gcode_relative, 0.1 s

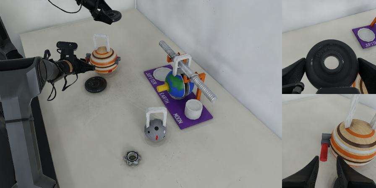R 246 239 85, 56 66 -50, 78 -63 3, 32. L 425 361 198, 70 -26 -66, -35 -94 0, 94. Camera 126 -558 669, 31 64 -71, 89 -45 -1

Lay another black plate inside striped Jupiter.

T1 G91 G1 X-2.0 Y2.0 Z-0.2 A0.4 B0.2 C-0.4 S31.6
T2 G91 G1 X0.2 Y0.3 Z-0.7 A-0.3 B0.2 C0.3 S52.9
